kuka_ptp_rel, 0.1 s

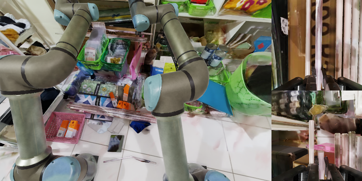R joints 107 -37 29 -105 -100 -67, 860 43 277, 41 -6 -91, -90 12 -42, 12. L joints 90 -42 39 -112 -94 -82, 908 426 276, 41 -6 -91, -90 12 -42, 12. Camera 81 -1 757, 51 6 -86, 8 -100 -2

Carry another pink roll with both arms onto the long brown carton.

R: PTP_REL {A1 0.03, A2 0.11, A3 -0.35, A4 0.29, A5 -0.08, A6 0.00}
R: GRIP(2.6)
L: PTP_REL {A1 0.00, A2 0.05, A3 -0.16, A4 0.15, A5 -0.01, A6 0.01}
L: GRIP(2.9)
